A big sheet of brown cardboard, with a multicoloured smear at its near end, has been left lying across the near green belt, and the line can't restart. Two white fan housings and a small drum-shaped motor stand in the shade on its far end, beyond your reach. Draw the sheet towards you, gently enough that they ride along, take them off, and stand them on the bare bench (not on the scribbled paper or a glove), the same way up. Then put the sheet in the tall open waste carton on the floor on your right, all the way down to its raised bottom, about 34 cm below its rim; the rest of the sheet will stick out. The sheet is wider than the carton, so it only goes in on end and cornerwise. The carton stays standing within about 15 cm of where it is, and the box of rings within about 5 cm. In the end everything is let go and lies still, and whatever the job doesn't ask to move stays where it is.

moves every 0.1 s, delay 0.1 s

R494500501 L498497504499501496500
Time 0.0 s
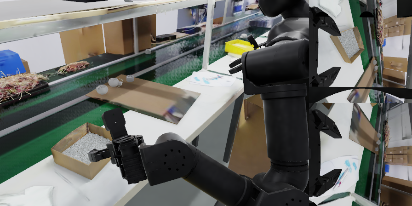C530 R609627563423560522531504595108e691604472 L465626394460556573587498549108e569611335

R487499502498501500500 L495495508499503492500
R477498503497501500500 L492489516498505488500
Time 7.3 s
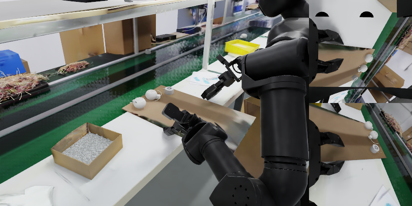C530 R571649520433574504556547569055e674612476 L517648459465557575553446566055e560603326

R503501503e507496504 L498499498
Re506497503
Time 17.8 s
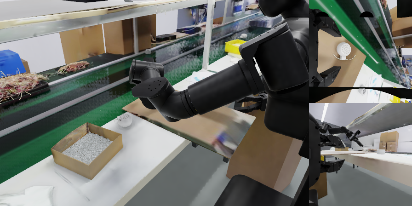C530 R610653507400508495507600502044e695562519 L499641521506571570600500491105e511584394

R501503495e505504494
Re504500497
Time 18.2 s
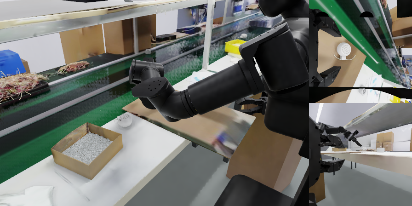C530 R610654505400507498507600500044e697565517 L499641521506571570600500491105e511584394

hold
hold
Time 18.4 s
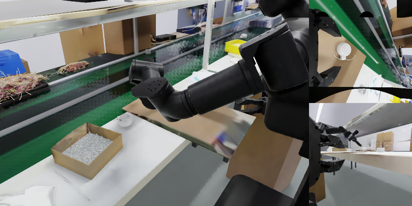C530 R611654505400507498507600500044e697565517 L499641521506571570600500491105e511584394

hold
L500507507
L499514513
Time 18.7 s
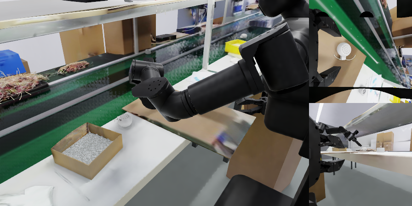C530 R610654505400507498507600500044e697565517 L499641521506571570600500491105e512584394

L501521519
L500524522
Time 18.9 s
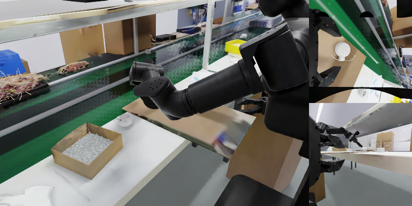C530 R611654505400507498507600500044e697565517 L499644524506571571600500491105e513584398

L501520518
L501515513
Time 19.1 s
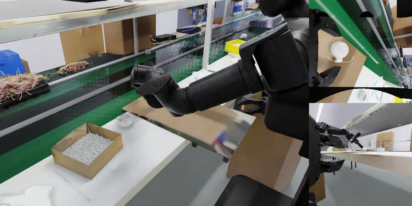C530 R611654505400507498507600500044e697565517 L499649529507571570600500490105e516585403

L499507507500499500460
L500502502500500500460
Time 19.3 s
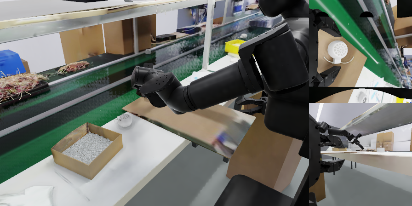C530 R611654505400507498507600500044e697565517 L499651531506571570600500491103e518585406

L500500500500500500460
L500500501500500500467
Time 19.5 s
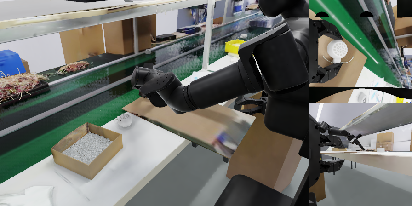C530 R611654505400507498507600500044e697565517 L499652531507571570600500491084e518585407

L500500501500500500470
L500500501500500500470
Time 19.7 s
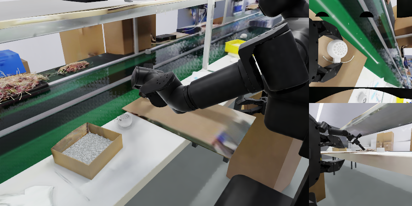C530 R611654505400507498507600500044e697565517 L499652531507571570600500491083e518585407

L500500500500500500470
hold
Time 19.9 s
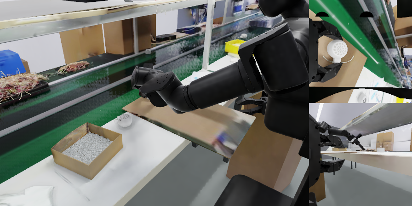C530 R611654505400507498507600500044e697565517 L499652531507571570600500491083e518585407

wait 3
L500491499
L500481499
L499466492501499500490
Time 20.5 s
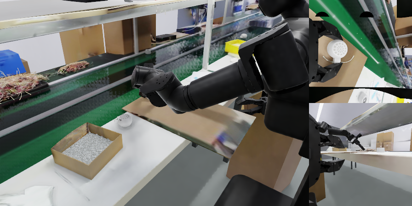C530 R611654505400507498507600500044e697565517 L499650530507571570600500491083e517584406

L498458484501498500490
L496472463501496501490
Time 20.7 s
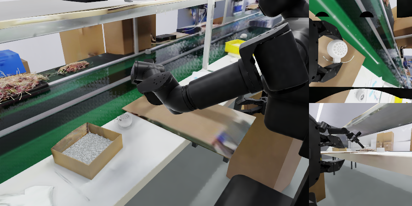C530 R611654505400507498507600500044e697565517 L499644528506572570600499492083e514583402

L497488447501494501490
L498503437500493499490
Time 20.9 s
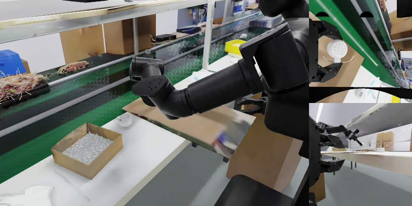C530 R611654505400507498507600500044e697565517 L497638519502571571600501497083e511584392

L500502439501494499490e504516438
L498500439500493500490e508512439
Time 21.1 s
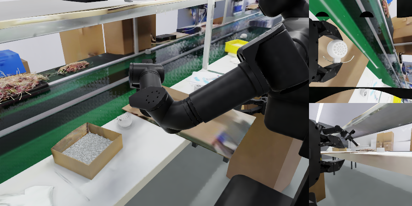C530 R611654505400507498507600500044e697565517 L496639506498571570600500502083e510587379

L498501438500492500490
R496500498 L498500438501493500490
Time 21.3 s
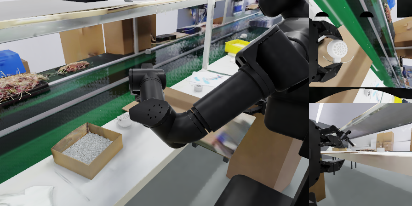C530 R611654505400507498507600500044e697565517 L495639493494571570600501508083e512588366

R492499496500499501500 L498502438500493499490
R485498493500499503500 L497503438500493499490
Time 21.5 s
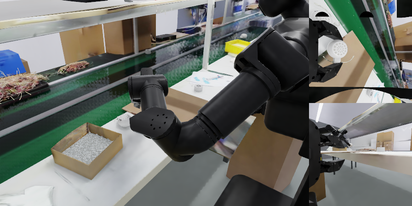C530 R610655504400507498507600500044e697565517 L494639480490571570599500513083e514587353

R481498493500500504500 L497502438500493500490
R479498492500500505500 L497508440499493500490e516467447
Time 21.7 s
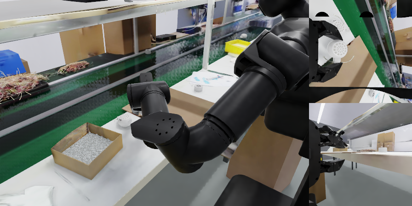C530 R607654502400505497505600500044e697567516 L493639467487570570598500519083e516581340

R478499492501499505500 L499513443499494500490e514461455
R480499496 L501526464500496499490
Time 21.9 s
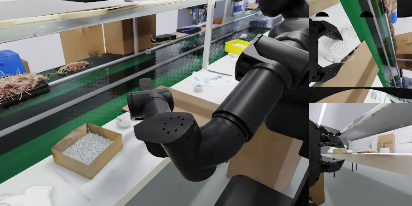C530 R603654500400502497502600500044e697571514 L491641455483570569597501523083e519575330

R484498499 L502536483
R488498500 L503530493
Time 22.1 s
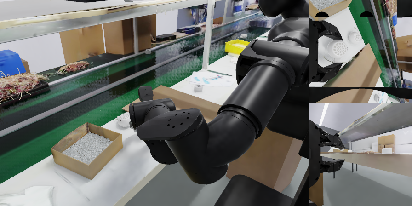C530 R599655499400501496501600500044e696573513 L491646450481570569597501525083e520571326

R490498500 L501520497
R494498501500500501460 L500508500500500500518
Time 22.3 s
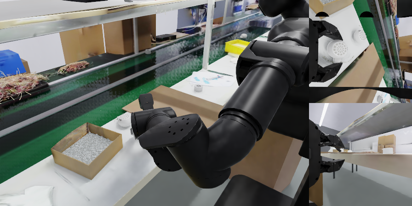C530 R597655499400501496501600500044e696574513 L492652448482571568597500526083e522574326

R497498501500500501460 L501503500500500500518
R498498501500500500467 L500500500500500500515
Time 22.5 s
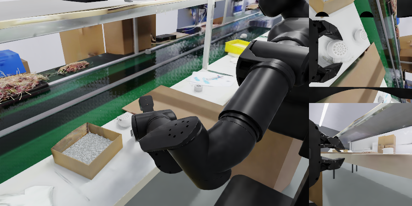C530 R597654499400500496500600500023e696574513 L492653448482571568597500526088e522575326

R498498501500500500487 L500500500500500500508
hold
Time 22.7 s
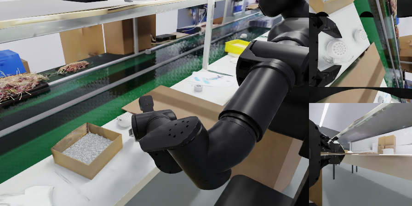C530 R596654499400500496500600500005e696574513 L492653448482571568597500526099e522575326

hold
hold
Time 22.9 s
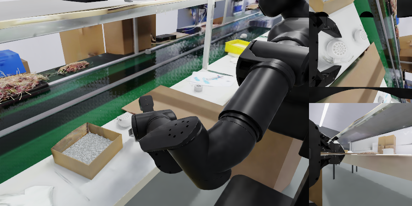C530 R596654499400500496500600500005e696573513 L492653448482571568597500525100e522574326

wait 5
R500488508501497502496 L501492497
R500474517502493504496 L502485494
R498465522504491506496 L502473490
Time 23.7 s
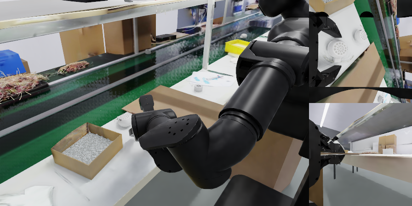C530 R597652501400500493500600500005e695571515 L492651447482571568597500526100e521572325

R496463522504490506496 L503466487
R499455526505486504496 L501460479
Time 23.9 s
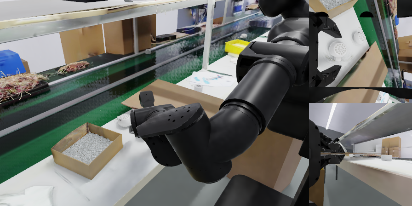C530 R597645506401497487496600502005e694565519 L492645445482571568597500526100e520563324

R502445533507482503496 L500459471
R505442533510479501496 L495471459
